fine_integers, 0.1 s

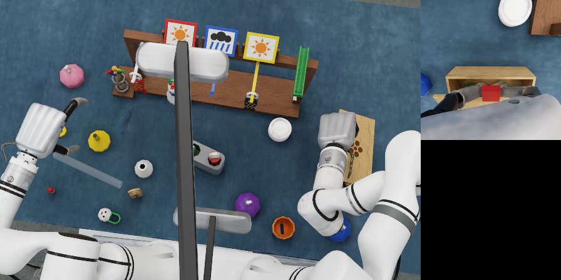R 355 -261 118, -1 -7 -100, 100 -3 0, 26, tips -1 94 125, -16 117 151, -14 79 81, -30 80 71, -46 83 61. L 297 327 239, 34 -59 -74, 87 -11 48, 95, tips 5 65 144, 15 153 149, 18 80 81, 34 81 71, 54 79 71. Camera -4 -1 1354, 26 3 -97, 11 -99 0
35505,-26129,11814,22226,21537,-806,2576,-137,9399,12480,-1616,11665,15055,-1393,7924,8086,-3039,7980,7074,-4590,8304,6115,29700,32678,23911,19188,14449,-1179,9500,461,6495,14355,1512,15287,14898,1792,7976,8149,3352,8080,7058,5437,7913,7075

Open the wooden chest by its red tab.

35567,-27659,13832,22920,22224,933,0,-138,9399,12480,-1617,11643,15048,-1393,7925,8085,-3039,7980,7074,-4590,8304,6115,29700,32678,23911,19188,14449,-1179,9500,460,6496,14354,1512,15288,14898,1792,7976,8149,3352,8080,7058,5437,7912,7075
